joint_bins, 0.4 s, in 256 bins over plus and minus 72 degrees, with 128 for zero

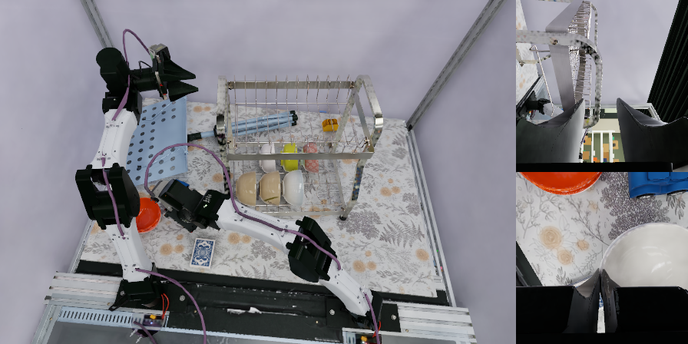R joints 69 136 125 -43 2 3, 206 235 98, 25 54 -80, 91 -41 1, 5. L joints 10 116 110 20 84 -108, 462 213 413, 28 -96 3, 5 4 100, 37. Camera -123 6 954, 52 2 -85, 8 -100 2

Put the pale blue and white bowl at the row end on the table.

128 127 120 134 127 129 0 128 128 128 128 128 128 111
